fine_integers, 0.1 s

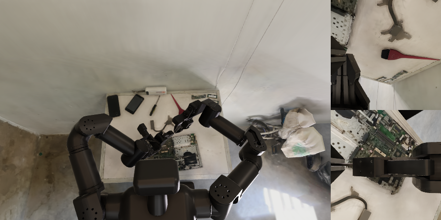R 381 -104 114, -35 45 -82, 80 60 0, 5. L 357 -67 131, 49 -65 -58, 34 -46 82, 4. Camera 47 -40 1247, 38 0 -92, -4 -100 -1
38110,-10438,11424,-11489,-23005,-3555,451,35710,-6673,13116,20940,6989,3677,438

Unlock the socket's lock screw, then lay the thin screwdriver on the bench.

38197,-10387,11419,-11580,-22969,-3582,4336,35568,-6745,13080,20949,7000,3619,0
